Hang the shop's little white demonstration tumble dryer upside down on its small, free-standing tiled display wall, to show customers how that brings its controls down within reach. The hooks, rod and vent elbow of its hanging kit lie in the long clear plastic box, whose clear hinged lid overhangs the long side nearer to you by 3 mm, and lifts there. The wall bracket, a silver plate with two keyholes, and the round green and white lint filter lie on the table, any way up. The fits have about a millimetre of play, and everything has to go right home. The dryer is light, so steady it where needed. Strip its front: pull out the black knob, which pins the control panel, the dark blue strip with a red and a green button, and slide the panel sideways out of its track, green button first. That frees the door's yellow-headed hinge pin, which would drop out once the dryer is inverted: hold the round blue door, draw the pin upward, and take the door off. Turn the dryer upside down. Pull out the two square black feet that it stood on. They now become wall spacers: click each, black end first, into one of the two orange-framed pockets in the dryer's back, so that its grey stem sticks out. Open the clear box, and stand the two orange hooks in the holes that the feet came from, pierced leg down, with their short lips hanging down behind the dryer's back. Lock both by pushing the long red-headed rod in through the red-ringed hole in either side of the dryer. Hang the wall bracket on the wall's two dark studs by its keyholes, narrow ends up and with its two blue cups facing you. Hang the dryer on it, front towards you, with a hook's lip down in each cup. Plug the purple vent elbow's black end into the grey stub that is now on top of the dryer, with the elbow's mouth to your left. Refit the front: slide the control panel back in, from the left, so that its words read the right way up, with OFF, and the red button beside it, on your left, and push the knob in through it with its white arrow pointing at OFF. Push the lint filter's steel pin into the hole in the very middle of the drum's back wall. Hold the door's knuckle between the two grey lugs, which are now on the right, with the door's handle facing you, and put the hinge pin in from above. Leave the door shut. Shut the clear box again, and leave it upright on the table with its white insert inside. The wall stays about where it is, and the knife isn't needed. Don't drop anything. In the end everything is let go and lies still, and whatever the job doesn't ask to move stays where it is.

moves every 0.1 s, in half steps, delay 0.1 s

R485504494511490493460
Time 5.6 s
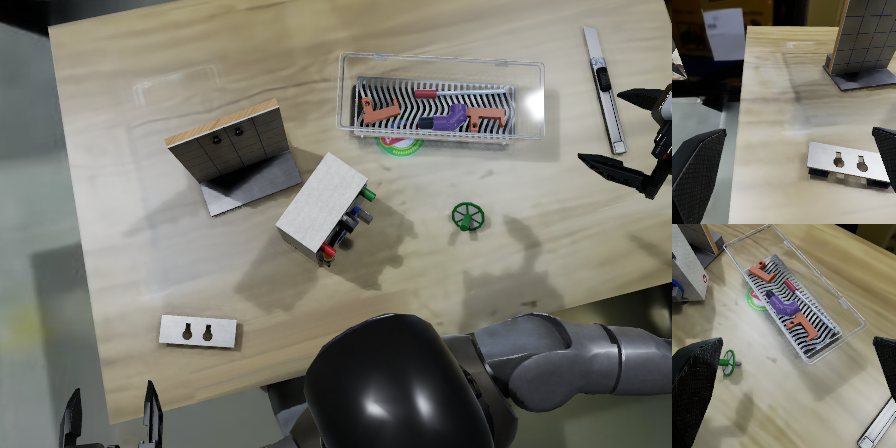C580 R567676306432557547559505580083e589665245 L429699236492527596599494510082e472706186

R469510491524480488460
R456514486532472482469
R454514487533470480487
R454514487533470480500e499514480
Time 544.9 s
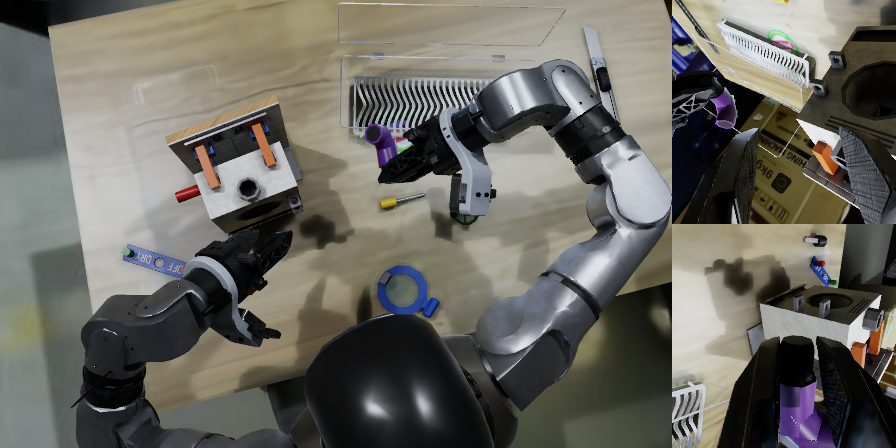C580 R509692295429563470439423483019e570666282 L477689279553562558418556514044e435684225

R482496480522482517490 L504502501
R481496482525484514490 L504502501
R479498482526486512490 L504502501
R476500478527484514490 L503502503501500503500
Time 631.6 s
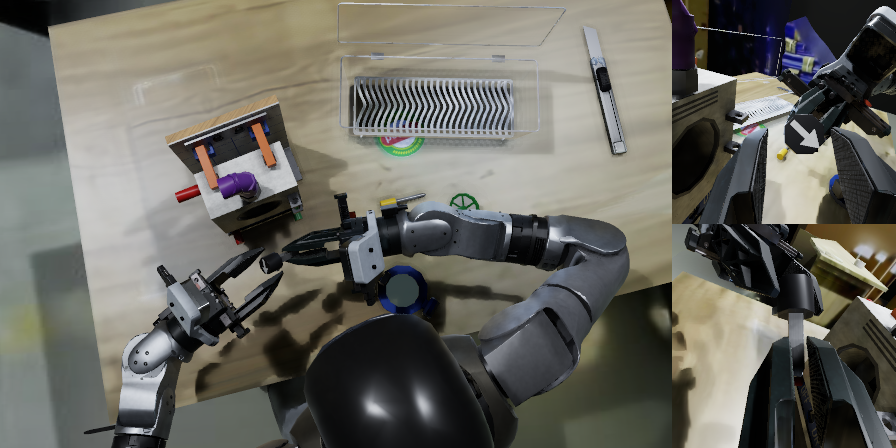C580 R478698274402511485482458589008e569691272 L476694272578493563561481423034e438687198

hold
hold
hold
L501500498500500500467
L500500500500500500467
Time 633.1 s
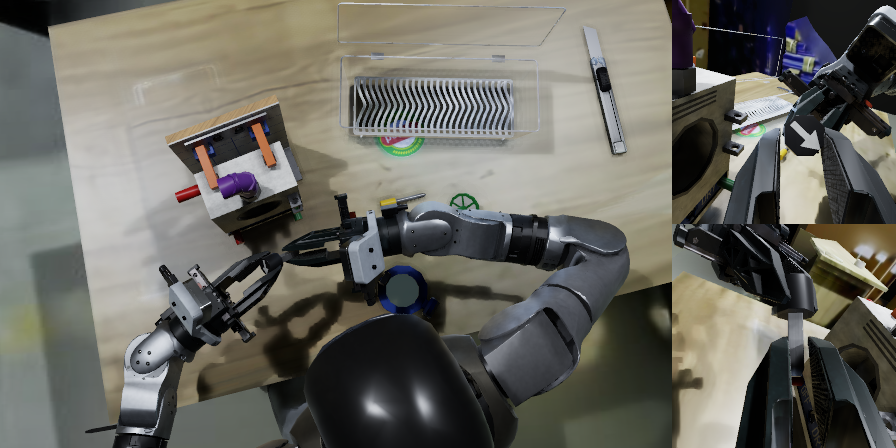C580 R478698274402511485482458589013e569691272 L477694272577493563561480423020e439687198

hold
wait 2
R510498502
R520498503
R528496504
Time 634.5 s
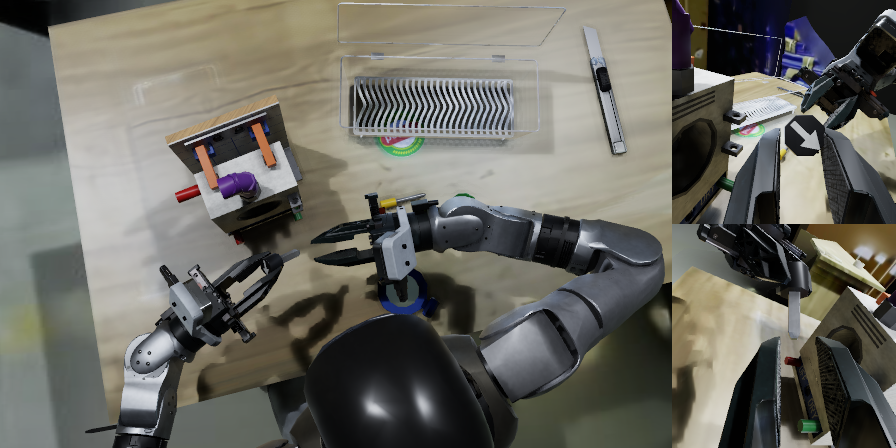C580 R488697275402511485482456588018e576685269 L477694272578493563561480423020e439687198

R514500507
R512500507
R507500505
R505500504
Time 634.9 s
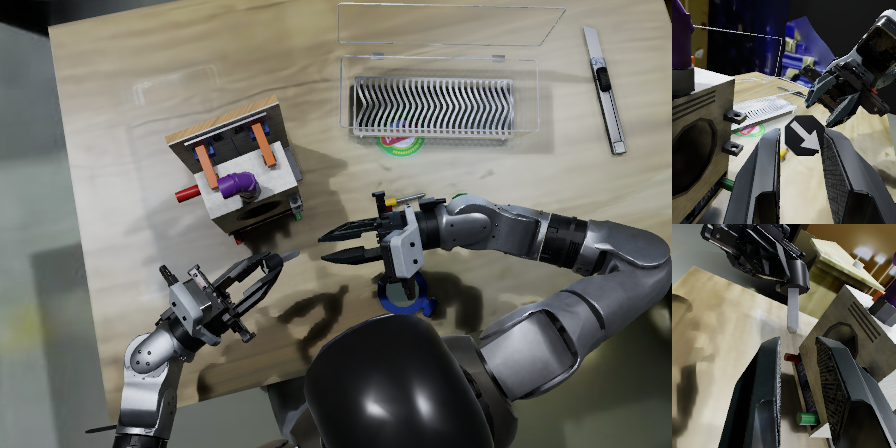C580 R490697275402511485482456588018e578683268 L477694272578493563561480423020e439687198

R503502503
R502502505
R500502504
R500502504
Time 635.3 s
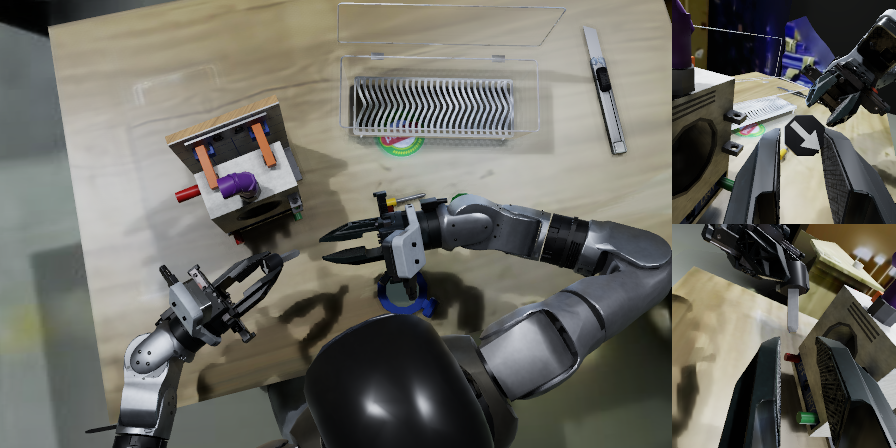C580 R490697275402510485482456588018e578683268 L477694272578493563561480423020e439687198

R500502504
R500502504
R500502504
R500502504
R500502504
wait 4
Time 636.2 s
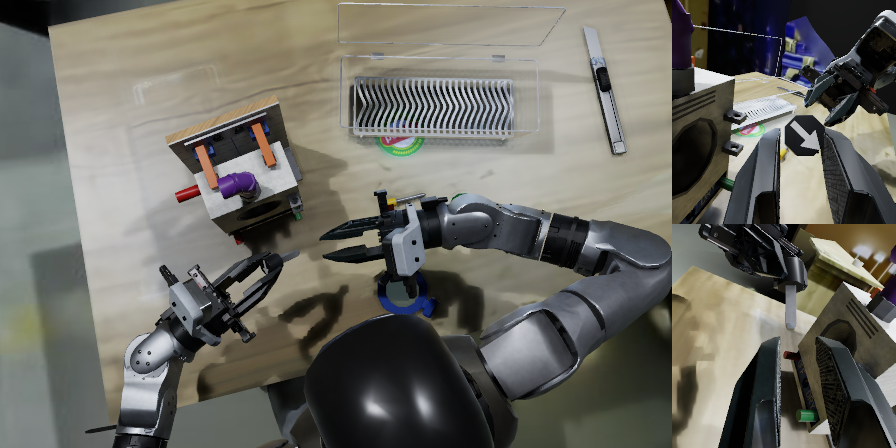C580 R490697275402511485482457589018e578683268 L477694272578493563561480423020e439687198

R503504503498500499500 L502508501506498513490
R509506505494502498500 L504518501513496528490
R510508508493502497500 L505524504519494539490
R512508509493502497500 L507524503522496543490
R511510511493502497500 L510522502523498541490
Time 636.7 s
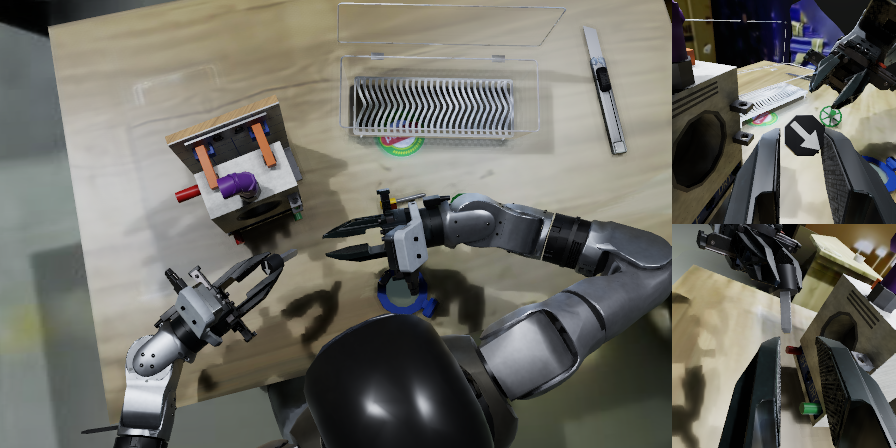C580 R491698276402511486482460590018e578683268 L477697272577501564564496423020e439687197

R513510511493502497500 L512522502523498541490
R513510511492502499500 L512522502524500539490
R513510511493502497500 L513522500526500540490
R511510511493502497500 L513522500526502540490
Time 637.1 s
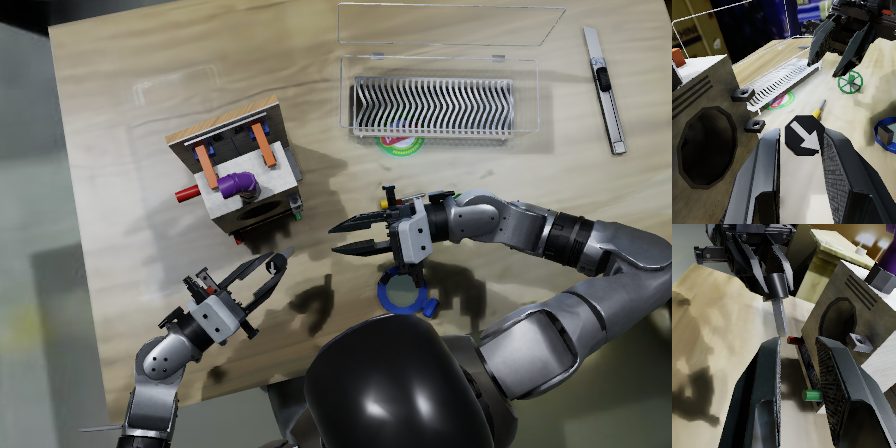C580 R493700278402512486483465592018e578683267 L478702272574512566563522425020e439688197

R509510510493502497500 L513522500523502541490
R509512510492504499500 L513520500524502539490
R507512509492504499500 L512520502526502540490e510516495
R508512507490504498500 L512520502526502540490e513518494
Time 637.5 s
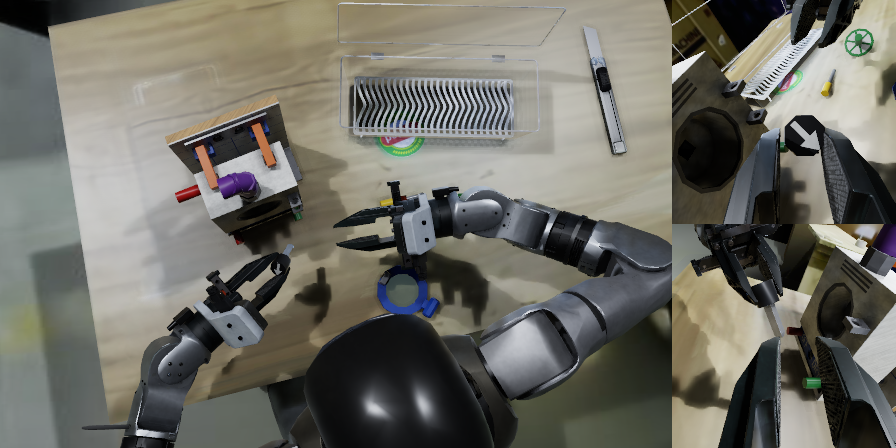C580 R494702280402513487484469594018e579683267 L479706273571521568554546430020e440689197

R507512509491502496500 L509518504526502540490
R507512509491502496500 L507518503525502541490
R507514509491502496500 L508518501523502541490
R507512509492502499500 L508516501523500541490
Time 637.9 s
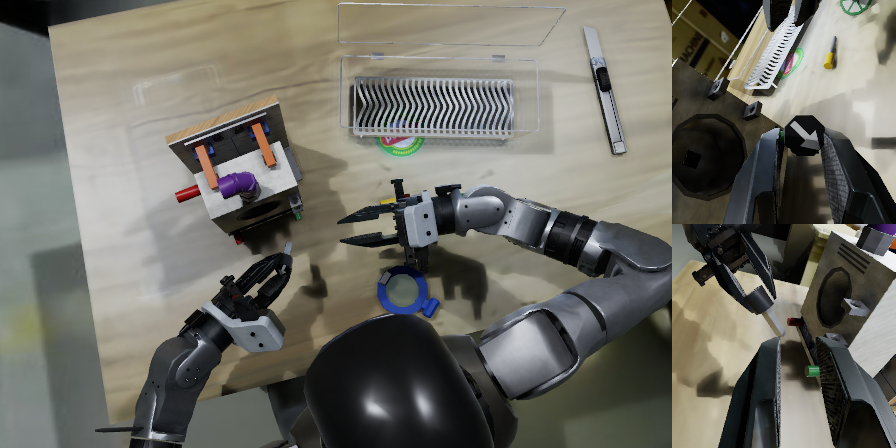C580 R496704281402514488485475596018e579683267 L480710273565528570539567437020e441691196

R507512509493502497500 L507516503523500541490
R507510511493502497500 L505516504523500541490
R507512511491504496500 L505516504521500540490
R507514511491504496500 L506516502519500539490
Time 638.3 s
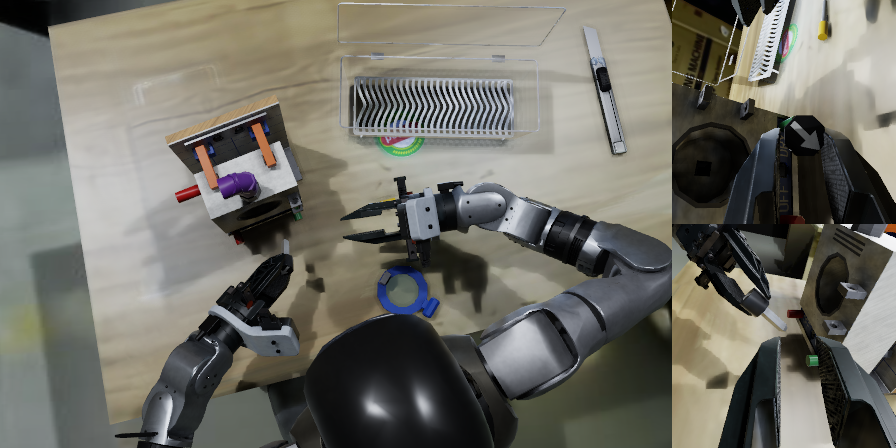C580 R497706283402514488486480597018e578684267 L480714273557535574519582447020e442691195

R507514509491504496500 L507516503519500541490
R507514509491502496500 L507516503519500541490
R507514511491502496500 L507516503519500541490
R507514511491502496500 L506514502517502540490
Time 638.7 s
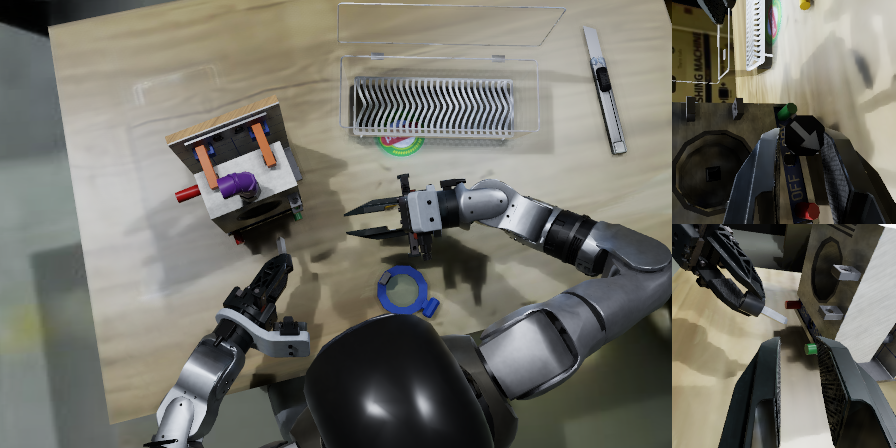C580 R498708285402515489487486598018e578684267 L479717274547540579497590456020e443692194

R507514511491504496500 L506512502516502542490
R507512511493504497500 L506514502514502544490e521522495
R507512511493502497500 L506512502512500541490e524524494
R504508506494502498500 L506506500509500527490
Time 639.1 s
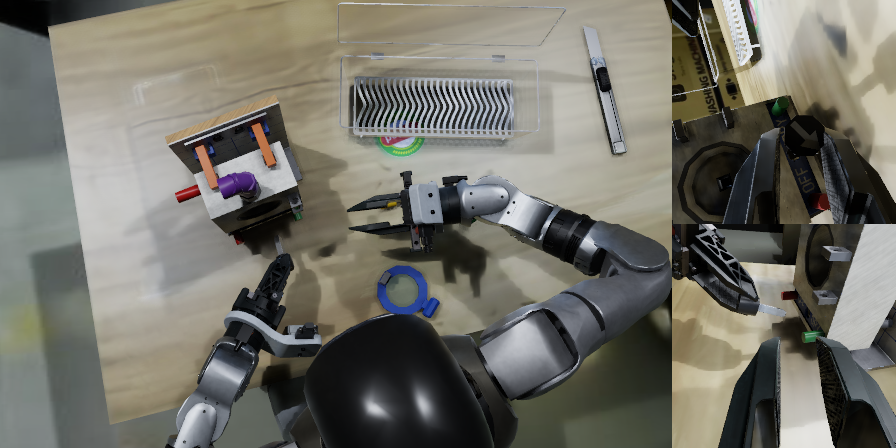C580 R499710286402516491489491599018e578685267 L479720275536544582473589464020e445695194

R504508506494502498500 L504506500507502526490
R504508506494502498500 L506506500507502526490
R506510507494502498500 L509506499508502524490
R505510508494502498500 L508504501508502524490
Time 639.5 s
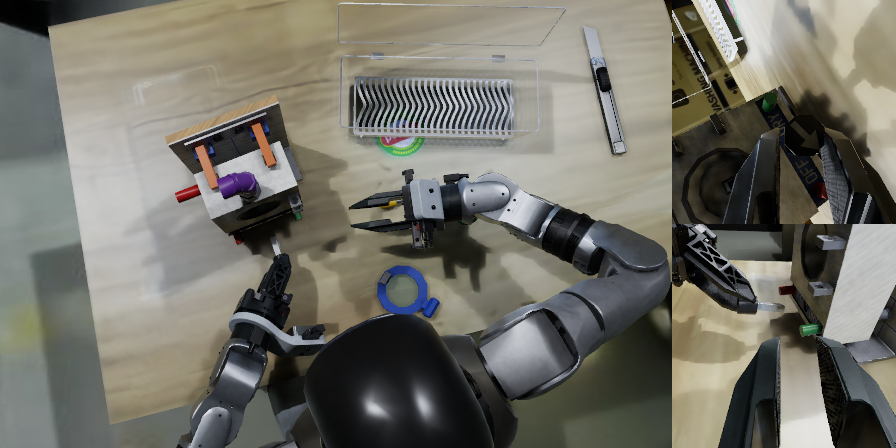C580 R499711287402517491490495599018e578685267 L478722275528547584457584467020e448697193

R504510508494502498500 L508504501507502526490
R504510508494502498500 L508504501507502526490
R504508506 L509500504508502520490
R504506506497500497500 L508498507506502513490
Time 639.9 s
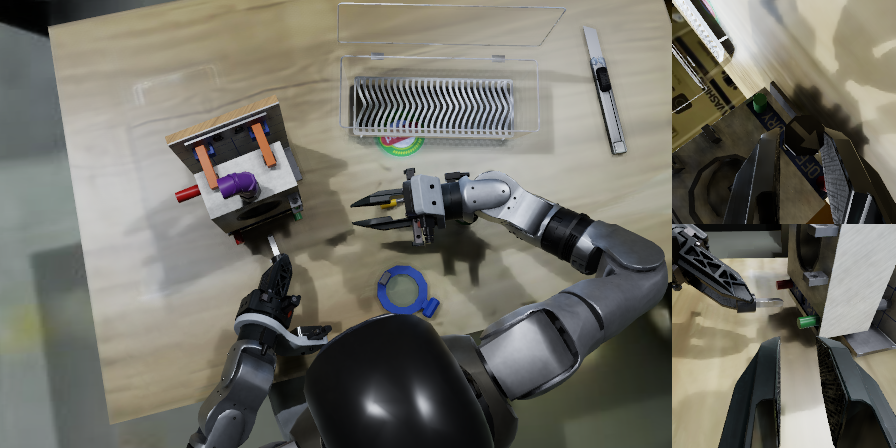C580 R500713288402517491491498600018e577686267 L477724275520549585443576469020e449698194

R502504505 L509496510505504508490
R502504505497502497500 L507498509504504508490
R503504503 L508502507502502507490
R503504503 L508502507502502507490
